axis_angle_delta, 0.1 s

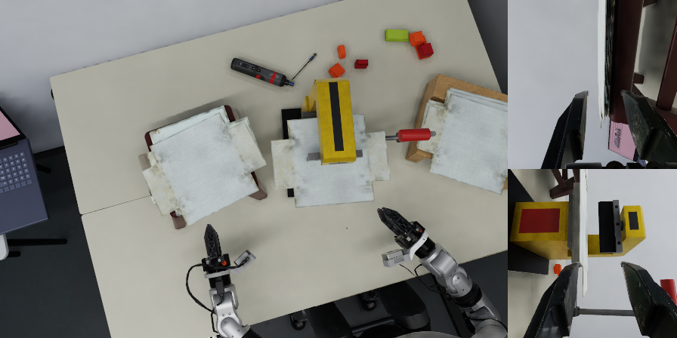R 327 -44 172, 85 53 1, 0 0 100, 39. L 393 352 152, 100 -6 0, 0 0 -100, 32. Camera 350 260 1261, 14 -4 -99, -26 -97 0

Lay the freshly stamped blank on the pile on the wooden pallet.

right position: 0.3 0.8 -1.1; rotation: 0.44 -0.07 0.89 1.0; gripper: 3.8
left position: 0.0 0.0 0.0; rotation: -0.60 -0.79 0.12 0.1; gripper: 3.2
